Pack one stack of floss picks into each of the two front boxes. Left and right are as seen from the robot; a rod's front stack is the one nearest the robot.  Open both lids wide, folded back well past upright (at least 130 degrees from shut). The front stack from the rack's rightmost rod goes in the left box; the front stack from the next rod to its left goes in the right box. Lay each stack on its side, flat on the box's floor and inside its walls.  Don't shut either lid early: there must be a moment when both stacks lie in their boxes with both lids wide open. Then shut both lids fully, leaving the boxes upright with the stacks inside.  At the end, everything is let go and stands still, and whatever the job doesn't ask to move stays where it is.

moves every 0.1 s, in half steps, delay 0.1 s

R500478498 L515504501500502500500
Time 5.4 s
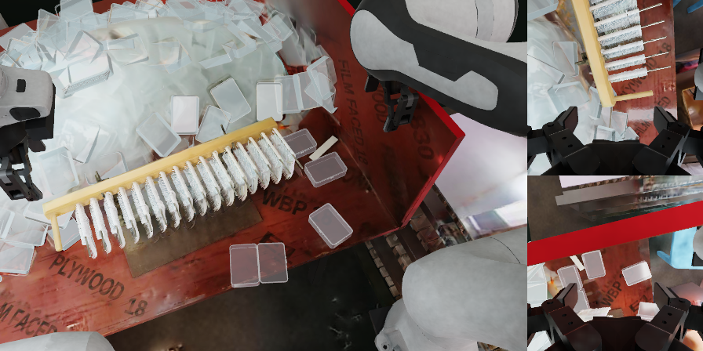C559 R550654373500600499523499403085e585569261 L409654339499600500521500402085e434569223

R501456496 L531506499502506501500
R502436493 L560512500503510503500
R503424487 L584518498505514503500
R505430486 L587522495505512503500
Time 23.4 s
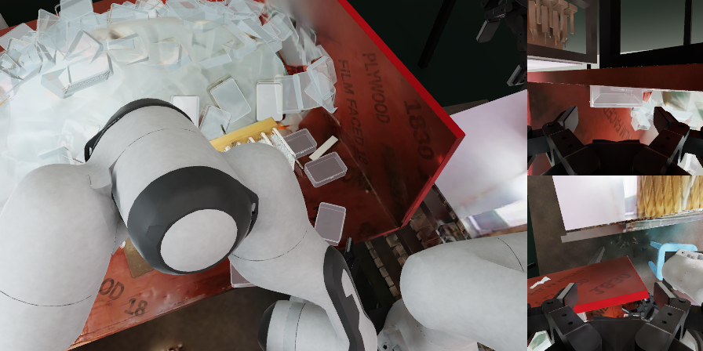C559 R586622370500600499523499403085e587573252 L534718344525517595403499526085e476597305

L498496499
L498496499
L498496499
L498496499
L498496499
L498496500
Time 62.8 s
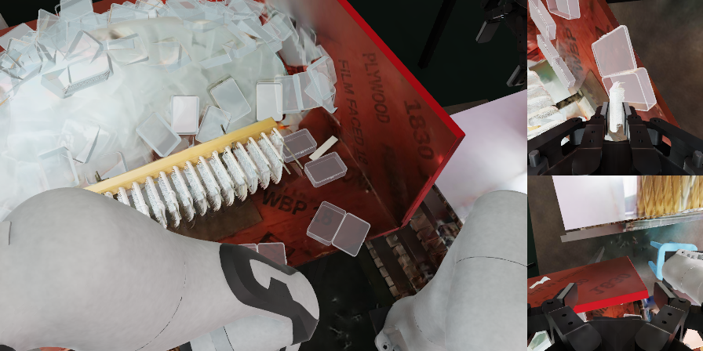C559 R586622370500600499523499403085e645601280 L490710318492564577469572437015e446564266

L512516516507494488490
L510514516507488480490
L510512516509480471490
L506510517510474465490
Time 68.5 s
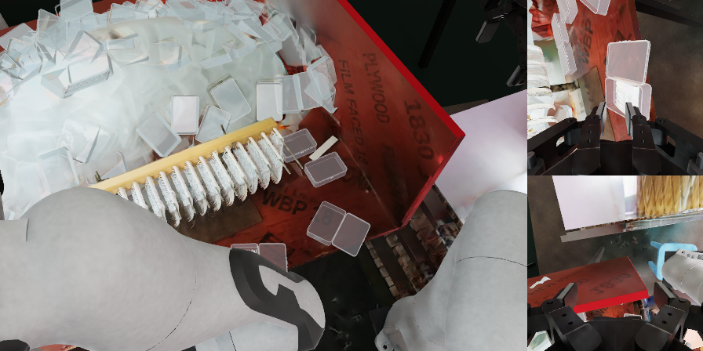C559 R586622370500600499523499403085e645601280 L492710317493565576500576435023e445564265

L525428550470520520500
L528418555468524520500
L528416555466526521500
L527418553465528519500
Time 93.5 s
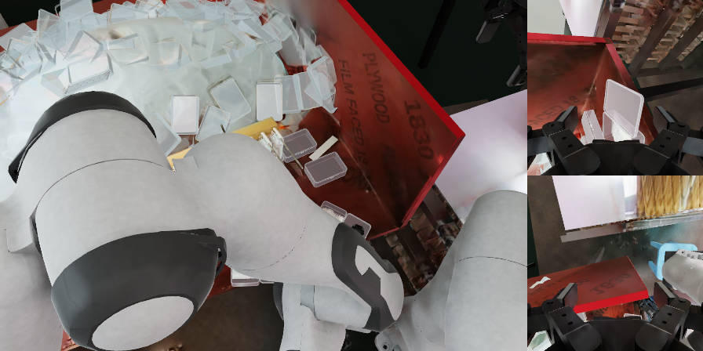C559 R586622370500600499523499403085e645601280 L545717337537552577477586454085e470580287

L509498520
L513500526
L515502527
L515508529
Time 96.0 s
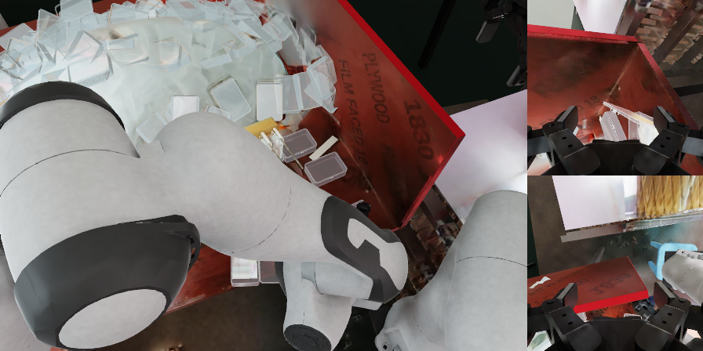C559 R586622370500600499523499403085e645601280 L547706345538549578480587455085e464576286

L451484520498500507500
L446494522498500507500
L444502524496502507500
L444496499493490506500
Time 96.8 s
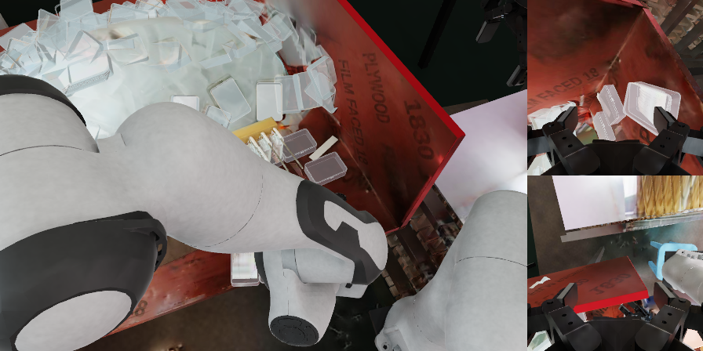C559 R586622370500600499523499403085e645601280 L534705345528554580485584448085e459572283

L430502435499478506500
L424506434499476506500
L433506444501478504500
L432504441501476504500
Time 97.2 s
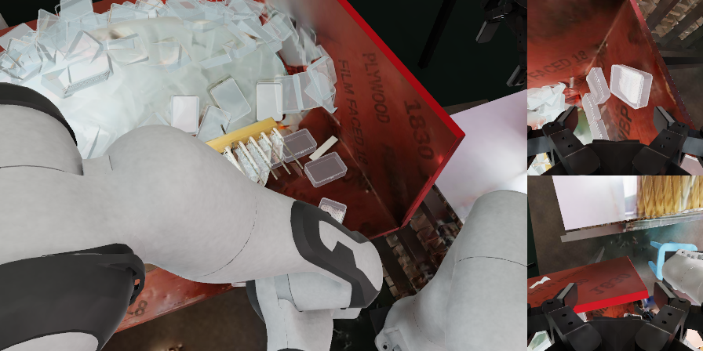C559 R586622370500600499523499403085e645601280 L526707336518555581488583446085e458570279

L429504437502474501500
L437502443502478501500
L433504438502476501500
L431504439502476501500
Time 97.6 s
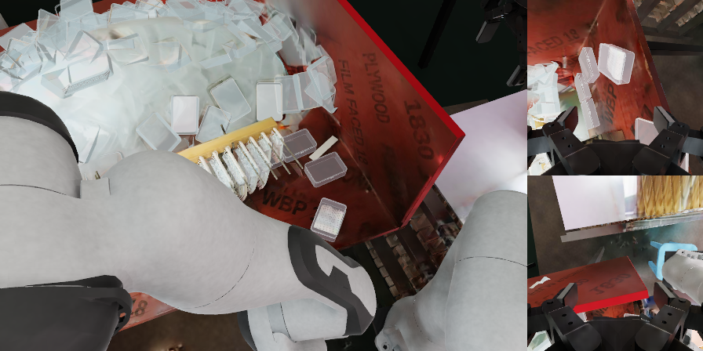C559 R586622370500600499523499403085e645601280 L517708328509555583494583445085e458569275

L437504443502478501500
L442508450504476501500
L449512461504476501500
L457516467504476501500
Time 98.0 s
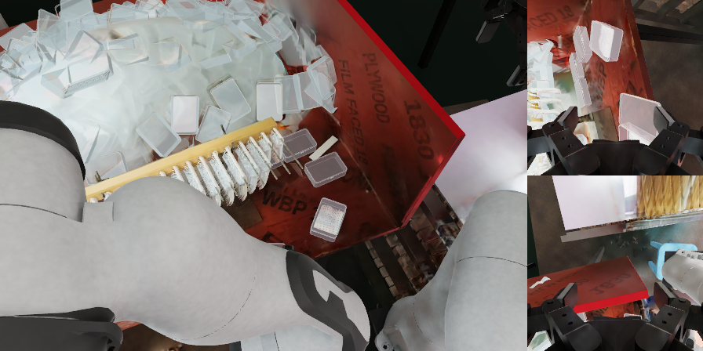C559 R586622370500600499523499403085e645601280 L509710321500554584500584446085e458569273

L467518473502482501500
L480526484502484501500
L488528493500486502500
L496530499500486502500
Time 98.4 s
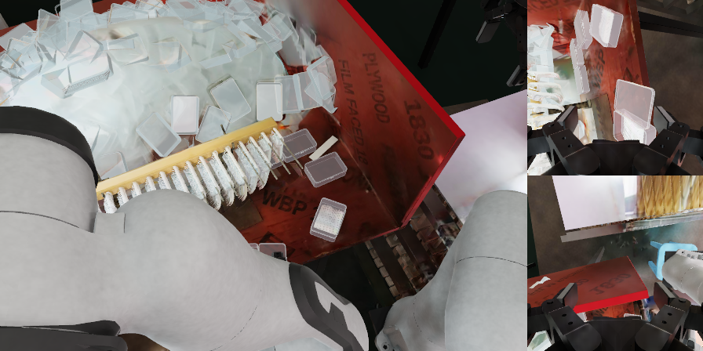C559 R586622370500600499523499403085e645601280 L506711320496552585503585448085e460570273

L502530501501488504500
L507530502501488504500
L505532505499486504500
L505530503499488502500
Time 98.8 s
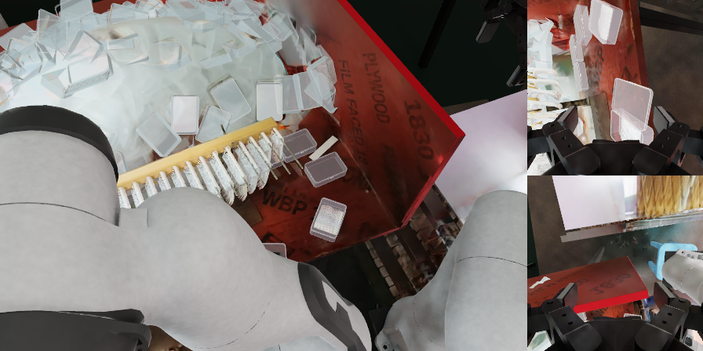C559 R586622370500600499523499403085e645601280 L506713321493551586505586449085e463572275

L502526501499488502500
L500520500499490502500
L498516499499492504500
L498514499499492504500
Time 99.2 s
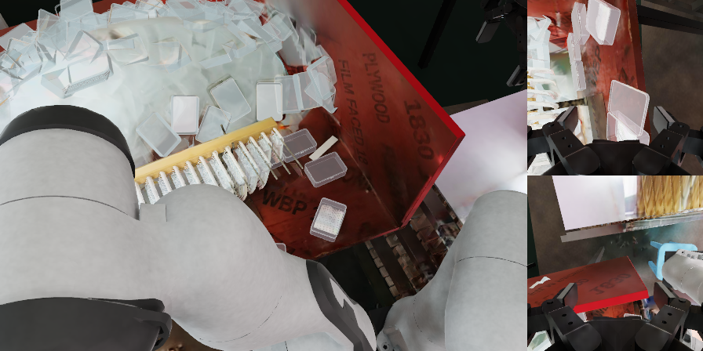C559 R586622370500600499523499403085e645601280 L507715321492551586506586449085e465573277

L498512499499492504500
L500512498499494504500
L501508498
L501504498
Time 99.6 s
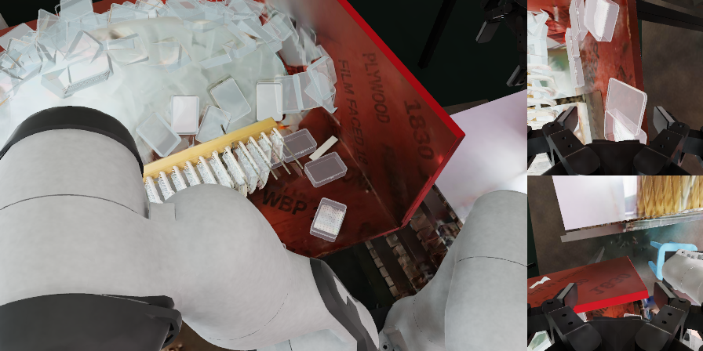C559 R586622370500600499523499403085e645601280 L506716321488551585508586449085e467574277

hold
hold
L499496502
L499496502
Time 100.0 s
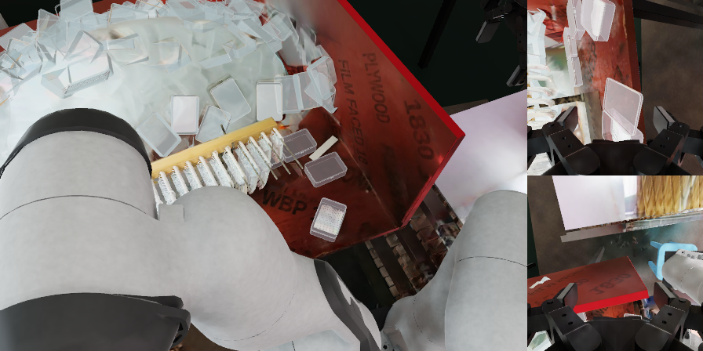C559 R586622370500600499523499403085e645601280 L506717321488551585507586449085e468575278

L498496500
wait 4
L500496508
L500498516
L499498523
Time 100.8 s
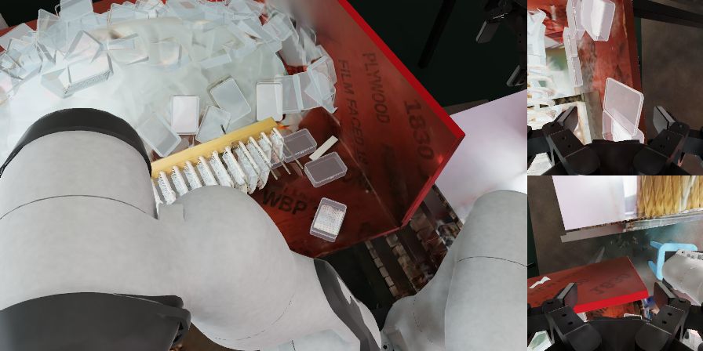C559 R586622370500600499523499403085e645601280 L506717321487551585506586449085e468575278

L499498529
L502500533
L504502534
L507502527
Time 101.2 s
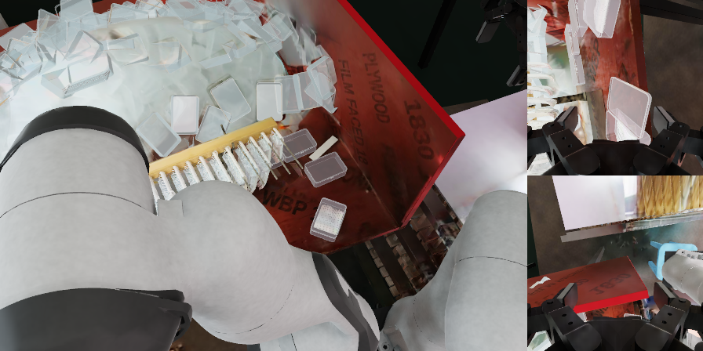C559 R586622370500600499523499403085e645601280 L505716324486550585506587450085e468575278

L507504519
L507500511
L508498506
L508494506495502497500
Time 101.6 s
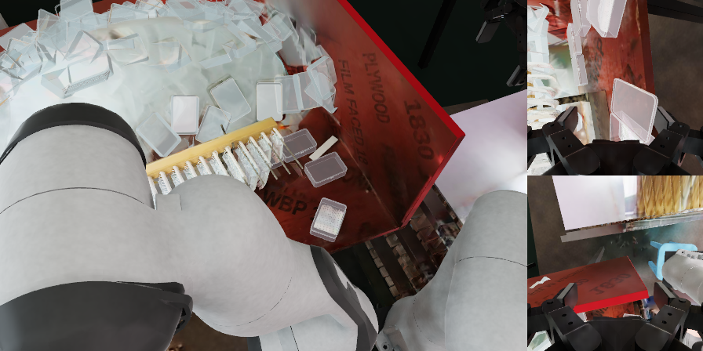C559 R586622370500600499523499403085e645601280 L505716326486550586506587451085e467575279

L507490504495502497500
L505486505495502497500
L505486503495502497500
L500486500495502497500
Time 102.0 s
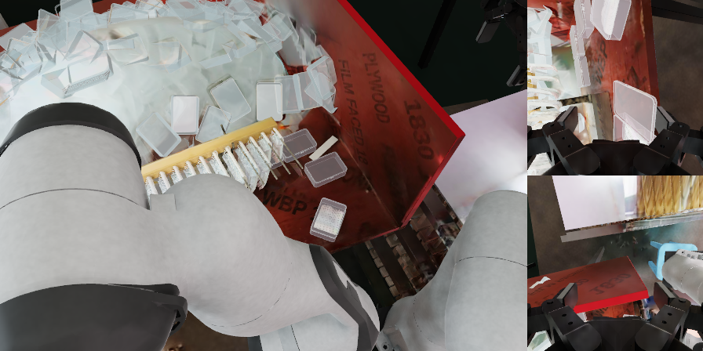C559 R586622370500600499523499403085e645601280 L506714327486549586506587451085e466574278

L498486499493502498500
L493486498493500498500
L491484496493500498500
L487482497493500498500
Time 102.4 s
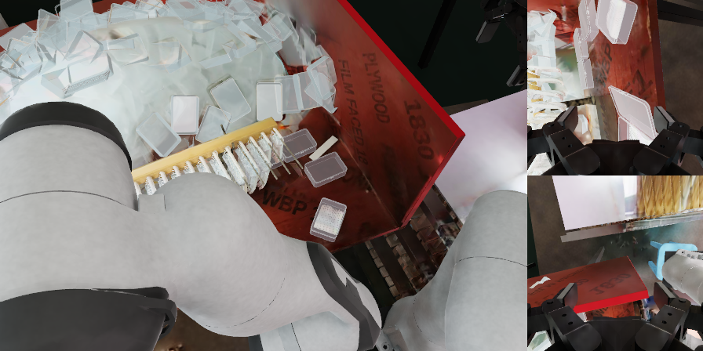C559 R586622370500600499523499403085e645601280 L507712327487549586506587451085e465573277

L484482496493500498500
L483480496493500498500
L482480494493502498500
L480478495
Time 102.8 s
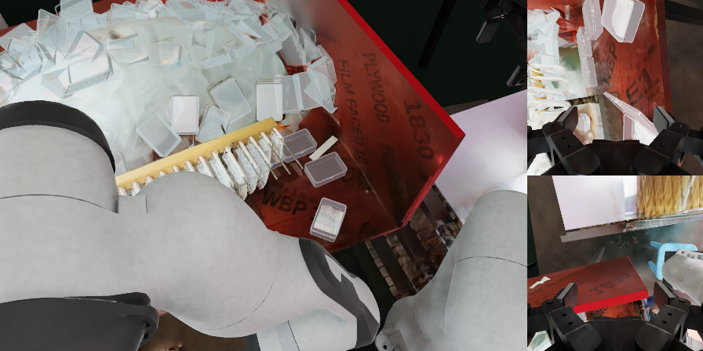C559 R586622370500600499523499403085e645601280 L506709328487549586507587451085e462571276

L476476496
L470476495
L464476495
L455480494
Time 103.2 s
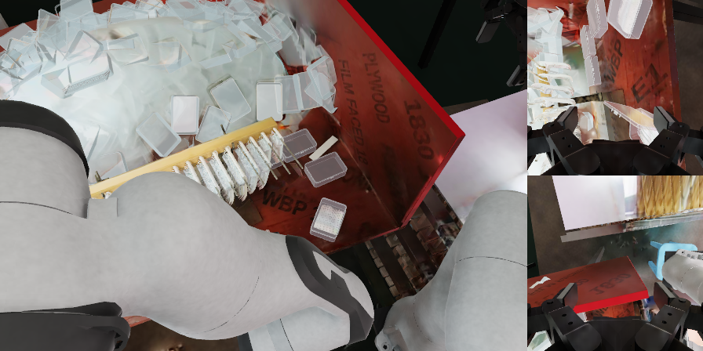C559 R586622370500600499523499403085e645601280 L504706328487550586507587451085e457569273

L449484494
L443494493
L441500494
L457484484
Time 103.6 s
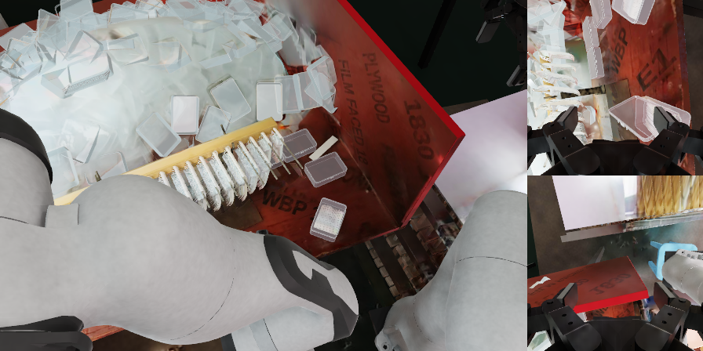C559 R586622370500600499523499403085e645601280 L498704328486550586506587450085e453566271

L475466475
L492442467495504495500
L501426461493506496500
L509410463484514496500
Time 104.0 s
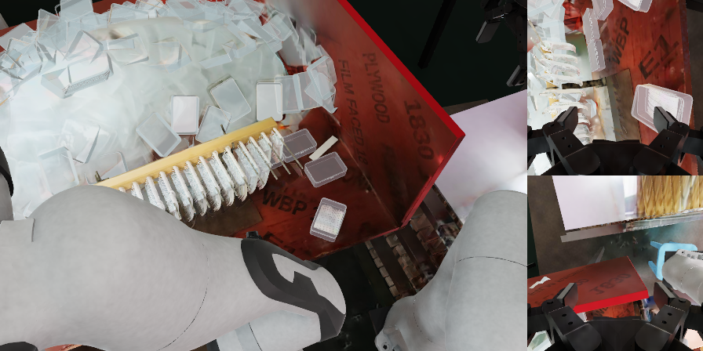C559 R586622370500600499523499403085e645601280 L495700325485552584507585448085e445564264

L514400466478522495500
L513392470472528495500
L510386475469530493500
L500416484480524493500
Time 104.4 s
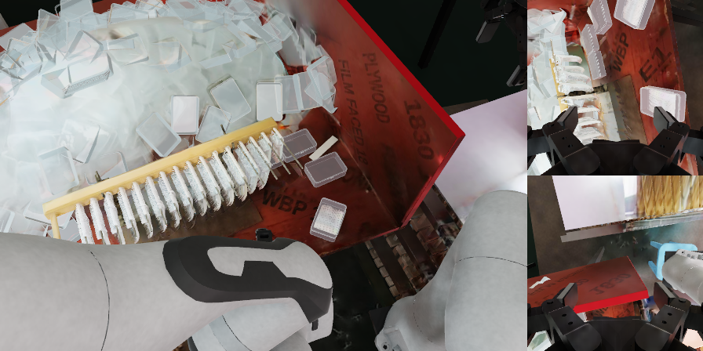C559 R586622370500600499523499403085e645601280 L500686321493563577501577437085e428562252

L493446487490516492500
L486482487495510495500
L486506485496506499500
L489512488
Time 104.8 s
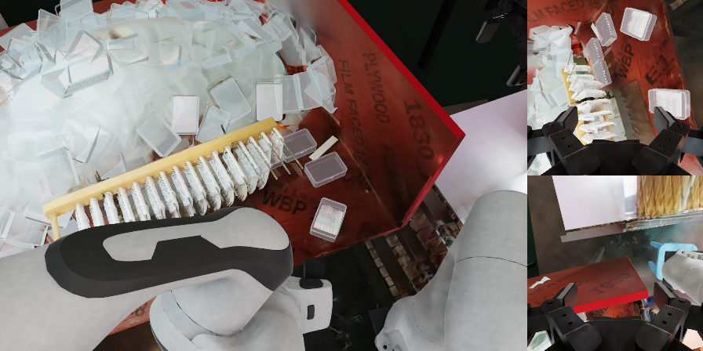C559 R586622370500600499523499403085e645601280 L500678321500565576499576435085e415563244

L491512490
L494506493
L495502497
hold
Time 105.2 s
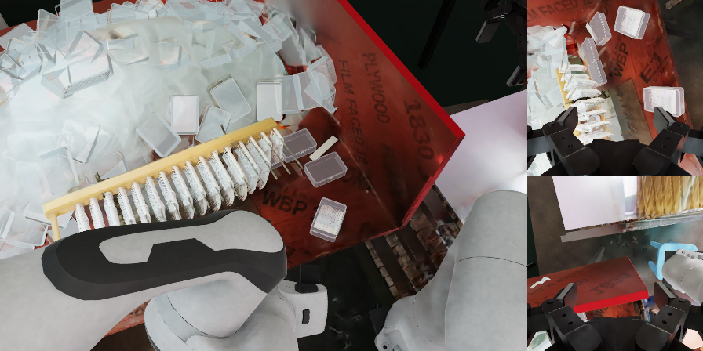C559 R586622370500600499523499403085e645601280 L499680319500567574498574433085e415563244

L498496500
hold
hold
hold
